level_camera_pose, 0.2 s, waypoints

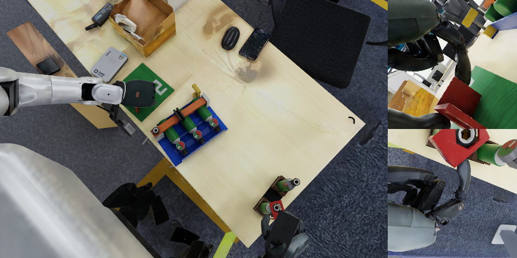R 229 757 -7, -18 57 80, 98 0 22, 31, tips 23 102 129, 3 145 140, -23 94 76, -48 99 82, -69 120 74. L -176 873 379, 7 88 47, -99 0 14, 35, tips 20 -63 79, 10 -141 140, -18 -102 65, -33 -120 76, -54 -128 64. Camera 901, 0 95 30, 100 0 0
R557689248482557580598500522031t500500500i500500500m500500500r500500500l500500500 L456718345507588547401500514035t500500500i500500500m500500500r500500500l500500500

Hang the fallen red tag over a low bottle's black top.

R557691248482557580598500522000 L456718345507588547401500514000
